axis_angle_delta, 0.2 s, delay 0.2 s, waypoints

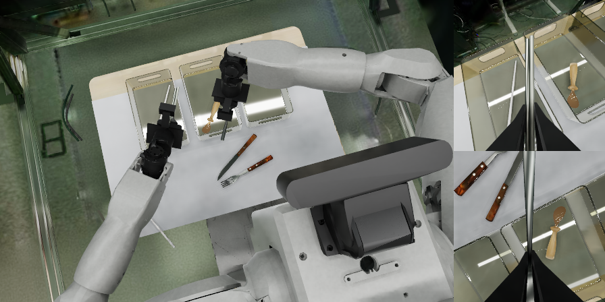R 468 57 121, -27 12 -96, 45 89 -1, 5. L 466 245 147, 70 -24 -68, -42 -90 -11, 11. Camera 144 148 1124, 19 -5 -98, -26 -97 0

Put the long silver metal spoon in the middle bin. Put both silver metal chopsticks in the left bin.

right position: 3.6 2.4 -0.4; rotation: 0.29 0.41 0.87 4.7; gripper: 0.0
left position: 5.4 2.1 0.6; rotation: 0.83 0.54 0.12 5.3; gripper: 0.0
